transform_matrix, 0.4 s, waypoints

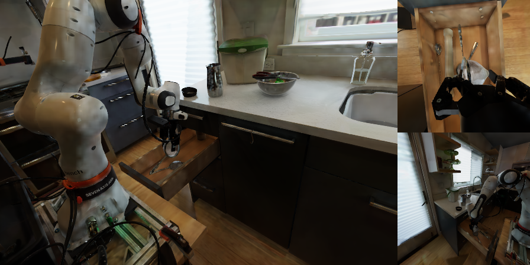R 405 173 -204, -31 3 -95, 9 100 0, 72. Camera -100 -567 370, 62 61 -50, 64 -76 -13
matrix: -0.948 0.090 -0.306 0.405 0.086 0.996 0.027 0.173 0.307 -0.001 -0.952 -0.204; gripper: 0.072

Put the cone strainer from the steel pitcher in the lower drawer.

matrix: -0.949 0.086 -0.304 0.404 0.084 0.996 0.021 0.170 0.304 -0.006 -0.952 -0.212; gripper: 0.033
